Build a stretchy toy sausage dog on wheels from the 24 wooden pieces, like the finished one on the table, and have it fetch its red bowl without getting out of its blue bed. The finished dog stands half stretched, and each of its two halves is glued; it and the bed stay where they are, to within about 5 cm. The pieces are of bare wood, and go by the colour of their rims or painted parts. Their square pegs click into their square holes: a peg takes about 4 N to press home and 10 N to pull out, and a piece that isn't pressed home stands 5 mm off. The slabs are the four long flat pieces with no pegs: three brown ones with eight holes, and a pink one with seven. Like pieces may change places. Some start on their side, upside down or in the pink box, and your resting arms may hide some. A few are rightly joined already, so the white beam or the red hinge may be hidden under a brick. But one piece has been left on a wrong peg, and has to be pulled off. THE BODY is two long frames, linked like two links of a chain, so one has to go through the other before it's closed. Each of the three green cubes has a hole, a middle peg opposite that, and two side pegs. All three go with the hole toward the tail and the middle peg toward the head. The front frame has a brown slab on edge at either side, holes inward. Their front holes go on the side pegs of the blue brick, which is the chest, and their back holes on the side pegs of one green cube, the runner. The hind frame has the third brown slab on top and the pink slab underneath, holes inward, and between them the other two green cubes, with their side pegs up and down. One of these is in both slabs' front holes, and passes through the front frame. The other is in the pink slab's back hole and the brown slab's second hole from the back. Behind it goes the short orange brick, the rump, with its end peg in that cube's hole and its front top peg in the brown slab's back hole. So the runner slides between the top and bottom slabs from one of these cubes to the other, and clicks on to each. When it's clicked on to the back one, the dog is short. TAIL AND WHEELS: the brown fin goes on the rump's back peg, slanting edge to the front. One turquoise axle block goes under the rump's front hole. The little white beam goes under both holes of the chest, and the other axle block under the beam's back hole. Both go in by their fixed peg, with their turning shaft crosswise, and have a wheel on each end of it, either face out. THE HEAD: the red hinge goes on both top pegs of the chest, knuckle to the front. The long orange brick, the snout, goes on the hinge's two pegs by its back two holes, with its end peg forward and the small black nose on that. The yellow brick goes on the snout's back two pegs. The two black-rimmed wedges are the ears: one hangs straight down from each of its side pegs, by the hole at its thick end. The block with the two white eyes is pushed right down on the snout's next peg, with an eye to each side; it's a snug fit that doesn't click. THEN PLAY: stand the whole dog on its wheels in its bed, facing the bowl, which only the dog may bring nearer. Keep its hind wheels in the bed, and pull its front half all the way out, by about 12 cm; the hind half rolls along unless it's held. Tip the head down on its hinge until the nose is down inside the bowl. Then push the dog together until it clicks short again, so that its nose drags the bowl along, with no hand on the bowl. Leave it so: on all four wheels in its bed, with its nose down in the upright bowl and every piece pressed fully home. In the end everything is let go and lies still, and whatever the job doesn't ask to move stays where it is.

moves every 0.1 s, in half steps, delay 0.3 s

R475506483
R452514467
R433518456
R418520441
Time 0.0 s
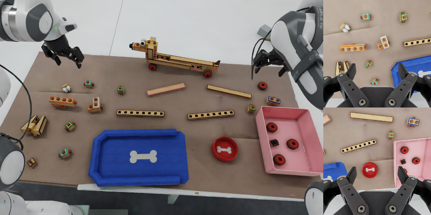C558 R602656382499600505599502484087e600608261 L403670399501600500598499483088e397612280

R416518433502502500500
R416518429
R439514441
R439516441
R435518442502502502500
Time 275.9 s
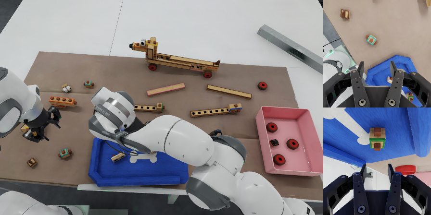C558 R496726334562570465548500588049e541651289 L394691332500600500548501588057e370626215

hold
R488526507
R481544511
R475560513502500500500
R477554513
R475552513
R475544513
R473538516
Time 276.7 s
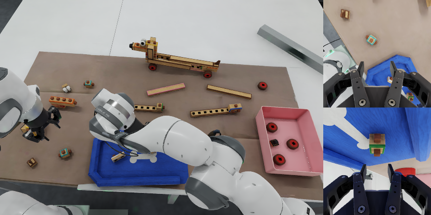C558 R495729334562571466548500588049e541652289 L394691332500600499548501588057e370626215

R475536515
R477530513 L500496502
R479528511 L500496502
R481526511
R480526509
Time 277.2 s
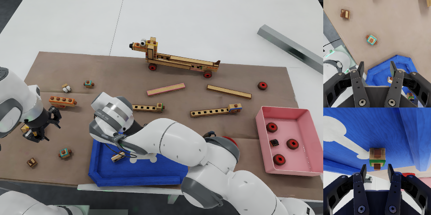C558 R493736335562571467547500588049e538658291 L394691332499600499548501588057e370625215

R482526509
R484522507
R486516505
R488512503
R490508503
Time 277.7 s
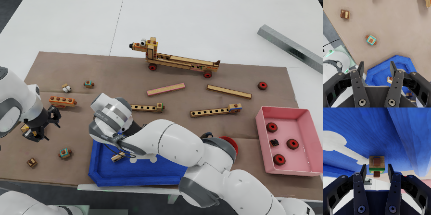C558 R491740336562571467547500588049e537661292 L394690333500600499548501588057e370625215

R492506500
R492506500
R490506503
R488502505
R486496507
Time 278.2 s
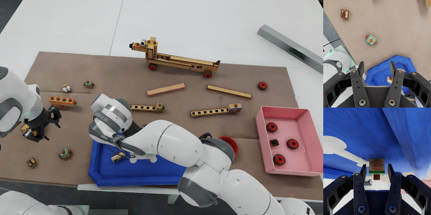C558 R491741337563571467547500588049e536664292 L394690333499600499548501588057e370625216

R488490505
R492488502
R496490500
R500496498
R502498496498500500460
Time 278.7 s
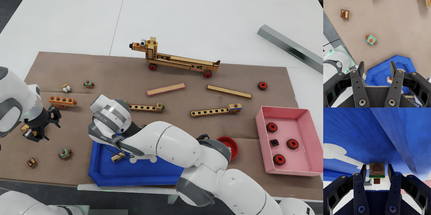C558 R490743337563570466547500588049e535667293 L394690333499600499548501588057e370625216

R504500496498500500460
R504500496498500500460
R502500496498500502466
R502500496498500502468
R502500496498500502468
